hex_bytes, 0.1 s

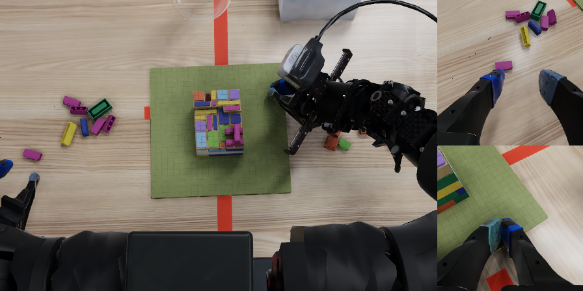R 66 836 335, -68 62 40, 51 1 86, 0. L -269 794 206, 36 56 75, 90 0 -43, 35. Camera 849, -1 96 29, 100 1 0

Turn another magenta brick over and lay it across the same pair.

800800800800800800FFF7AF7F481582F8087E1A39
